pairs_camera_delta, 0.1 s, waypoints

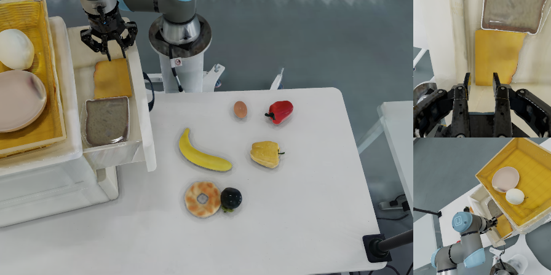R -236 -218 905, -3 45 89, -97 22 -14, 35. Camera 999, 3 -45 -89

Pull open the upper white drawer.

position x=+23 y=-5 z=+4 grip=+1
